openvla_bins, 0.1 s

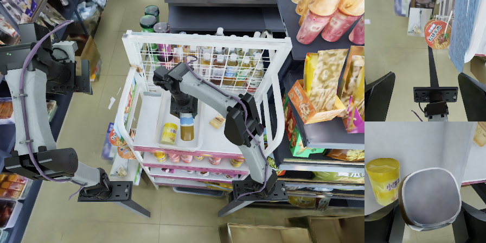R 18 -27 871, 20 28 94, 98 1 -21, 56. L -357 -104 709, 2 0 100, 100 1 -2, 87. Camera 898, -2 -48 -88

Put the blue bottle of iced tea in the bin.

130 132 136 124 128 129 45 128 128 128 128 128 128 255
